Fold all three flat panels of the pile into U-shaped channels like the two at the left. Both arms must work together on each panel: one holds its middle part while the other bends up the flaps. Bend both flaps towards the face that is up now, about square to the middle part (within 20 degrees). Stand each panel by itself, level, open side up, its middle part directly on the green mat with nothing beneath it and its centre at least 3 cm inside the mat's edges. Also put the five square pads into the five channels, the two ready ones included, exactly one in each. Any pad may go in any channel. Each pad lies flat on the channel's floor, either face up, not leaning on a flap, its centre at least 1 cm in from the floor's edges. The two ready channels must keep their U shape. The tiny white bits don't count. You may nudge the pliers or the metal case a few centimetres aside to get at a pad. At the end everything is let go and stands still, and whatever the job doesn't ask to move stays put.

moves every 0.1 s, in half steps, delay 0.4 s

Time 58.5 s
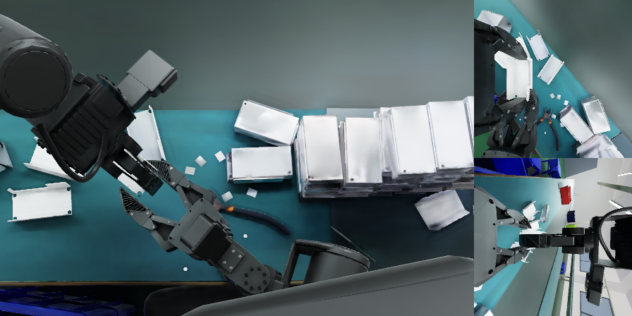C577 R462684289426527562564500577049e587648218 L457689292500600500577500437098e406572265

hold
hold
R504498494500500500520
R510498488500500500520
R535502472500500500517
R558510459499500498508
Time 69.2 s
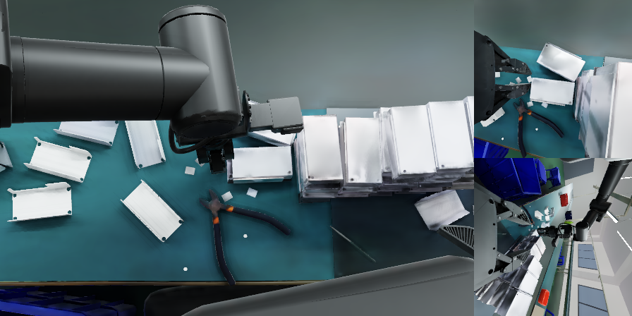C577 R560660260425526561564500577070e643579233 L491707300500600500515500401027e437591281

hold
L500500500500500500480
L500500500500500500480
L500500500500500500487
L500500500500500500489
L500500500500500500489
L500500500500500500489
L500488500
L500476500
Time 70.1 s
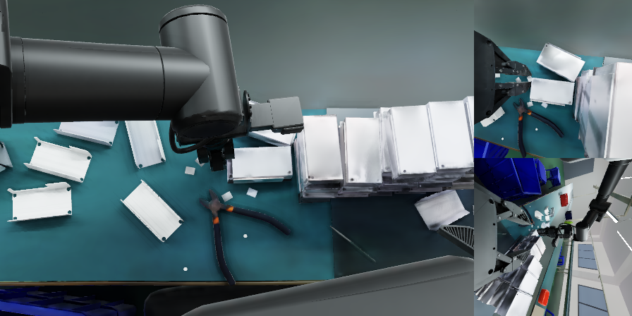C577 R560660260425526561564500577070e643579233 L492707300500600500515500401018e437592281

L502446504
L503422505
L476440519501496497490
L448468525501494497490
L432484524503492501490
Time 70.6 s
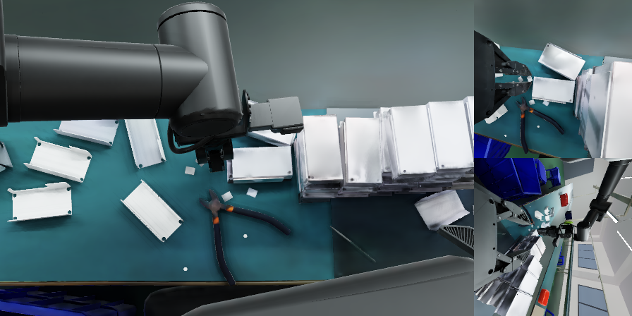C577 R560660260425526561564500577070e643579233 L491704299499600499515499401018e435590281

L435494518503492501490
L434502521502492499490
L437506517500492500490
L463502511
L471502510
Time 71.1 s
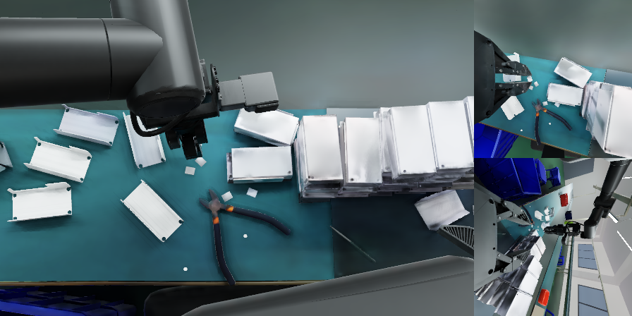C577 R560660260425526561564500577070e643579233 L481694303500600500520500402018e426582279

L470504512502498499490
L468506511500496500490
L478504509500496500490
L480502510
L484502508
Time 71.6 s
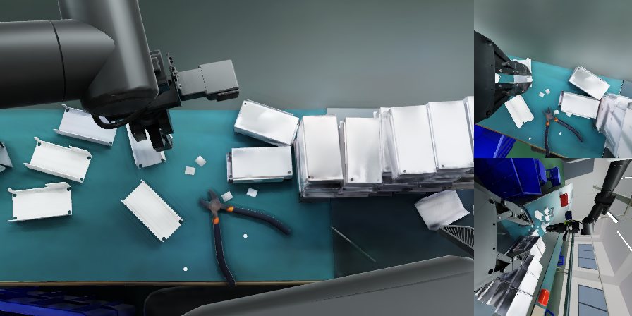C577 R560660260425526561564500577070e643579233 L469695306500600500524500403018e419581275

L486502507
L488500508500498500490
L490500507
L490500507
L489500505502498499490
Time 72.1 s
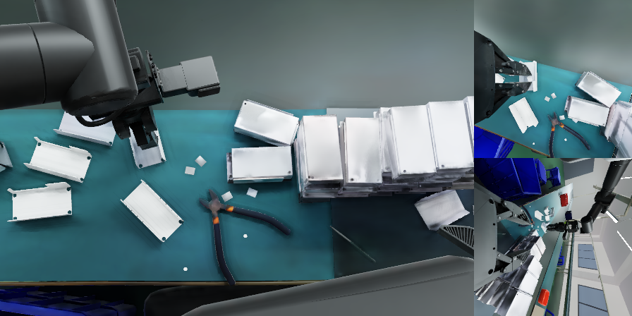C577 R560660260425526561564500577070e643579233 L463697307500600499526500403018e416580273

L494500505
L498498505
hold
hold
hold
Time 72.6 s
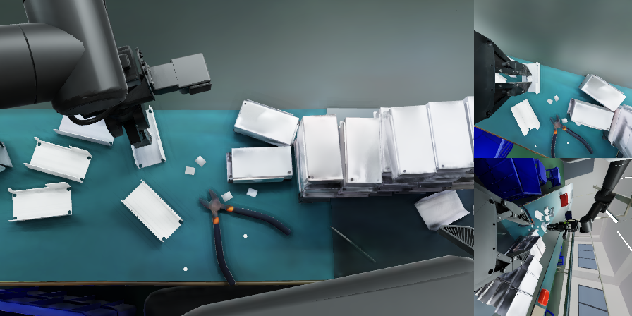C577 R560660260425526561564500577070e643579233 L461697308500600499528499404018e415580272

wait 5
L497506499
L495512498
L494520496
L496524495
L498524496
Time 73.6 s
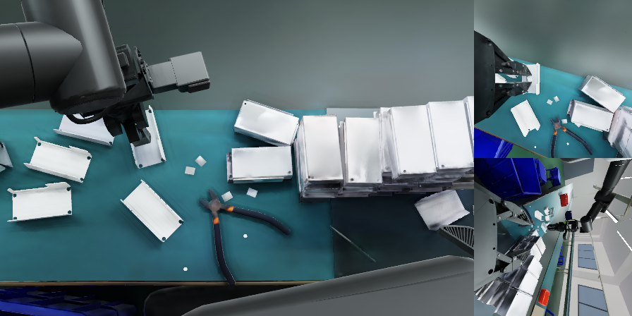C577 R560660260425526561564500577070e643579233 L460697308500600500528500404018e414580272

L501520497
L501516497
L501514497
L501512497
L501512497
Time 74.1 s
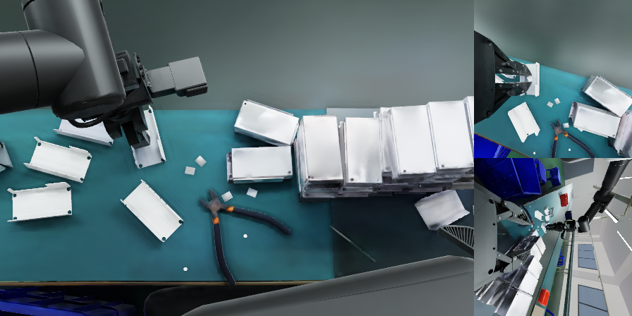C577 R560660260425526561564500577070e643579233 L459702308500600500528500404018e415582272

L501512497
L501508497
L502504499500500500514
L502504499500500500509
L502502499500500500506
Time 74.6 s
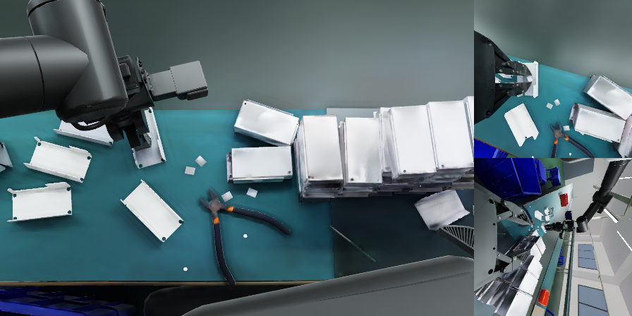C577 R560660260425526561564500577070e643579233 L459705308500600500528500404018e415584272

hold
hold
hold
L502490499
L500476500
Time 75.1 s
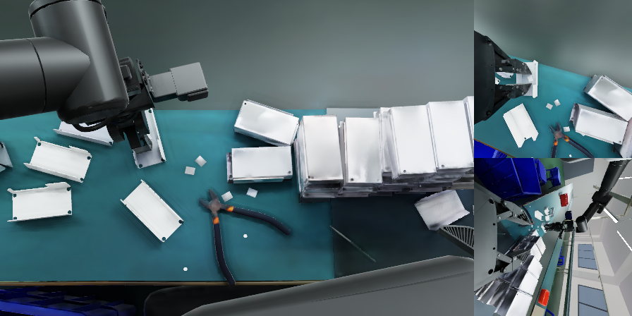C577 R560660260425526561564500577070e643579233 L459705308500600500528500404026e416584273

L501452502
L499434503
L529450495502488499500
L555474485503476501500
L557492479499480498500
L557502481499480498500
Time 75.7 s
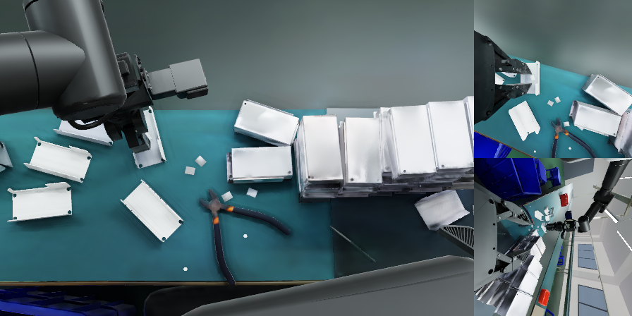C577 R560660260425526561564500577070e643579233 L459699307500600499528499404026e415582272

L555508480500476500500
L556510477497480499500
L526506490497490499500e518502509
L521506492499492498500e515496508
L520508495501488502500
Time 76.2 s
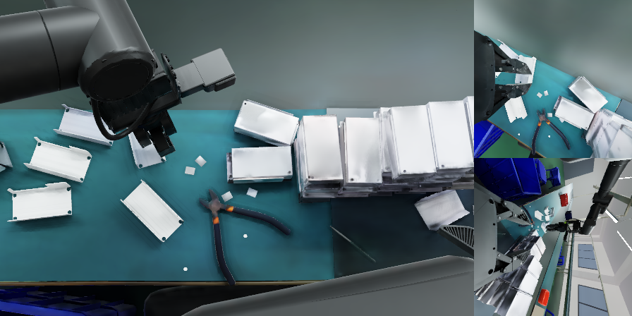C577 R560660260425526561564500577070e643579233 L471695304499600501545501411026e418585274

L524510490500490500500
L520510490500492500500
L514506491500492500500
L513506494
L509506496498496501500
